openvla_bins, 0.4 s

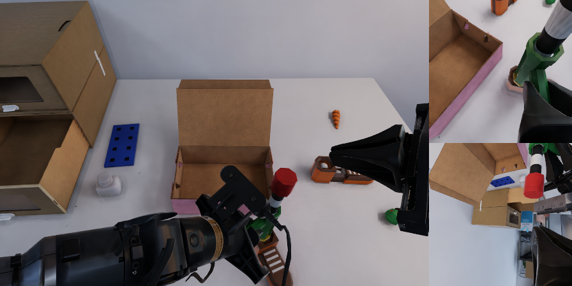R 149 17 295, -70 0 72, -49 73 -48, 0. L 61 146 433, 55 19 81, 58 61 -53, 17. Camera 575, -1 -65 -76

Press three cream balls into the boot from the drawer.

124 127 126 126 126 126 0 129 128 128 128 129 127 4
